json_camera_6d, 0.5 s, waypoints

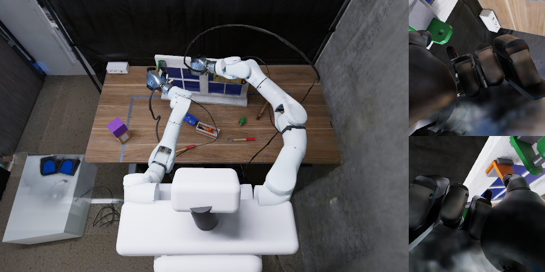R -32 -357 1279, 1 -35 94, 98 20 6, 27, tips -22 -143 243, -21 -181 244, -5 -142 145, 20 -138 143, 37 -147 131. L -249 -363 1313, 5 -60 80, -99 5 10, 26, tips -42 149 230, -42 185 228, -20 155 132, 0 156 130, 15 166 116. Camera 1308, -2 -46 -89
{"right": {"position": [-0.032, -0.357, 1.279], "rotation": [0.209, -0.916, -0.343, 0.978, 0.201, 0.059], "gripper": 0.027, "thumb": [-0.022, -0.143, 0.243], "index": [-0.021, -0.181, 0.244], "middle": [-0.005, -0.142, 0.145], "ring": [0.020, -0.138, 0.143], "little": [0.037, -0.147, 0.131]}, "left": {"position": [-0.249, -0.363, 1.313], "rotation": [0.102, 0.800, 0.592, -0.994, 0.054, 0.097], "gripper": 0.026, "thumb": [-0.042, 0.149, 0.230], "index": [-0.042, 0.185, 0.228], "middle": [-0.020, 0.155, 0.132], "ring": [0.000, 0.156, 0.130], "little": [0.015, 0.166, 0.116]}}

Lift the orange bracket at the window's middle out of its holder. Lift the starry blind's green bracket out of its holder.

{"right": {"position": [-0.031, -0.372, 1.319], "rotation": [0.209, -0.916, -0.342, 0.978, 0.201, 0.059], "gripper": 0.026, "thumb": [-0.022, -0.143, 0.243], "index": [-0.022, -0.181, 0.244], "middle": [-0.005, -0.142, 0.145], "ring": [0.021, -0.138, 0.143], "little": [0.037, -0.147, 0.131]}, "left": {"position": [-0.248, -0.387, 1.347], "rotation": [0.102, 0.800, 0.591, -0.994, 0.055, 0.097], "gripper": 0.025, "thumb": [-0.042, 0.149, 0.230], "index": [-0.042, 0.186, 0.228], "middle": [-0.020, 0.155, 0.132], "ring": [0.000, 0.156, 0.130], "little": [0.015, 0.166, 0.116]}}
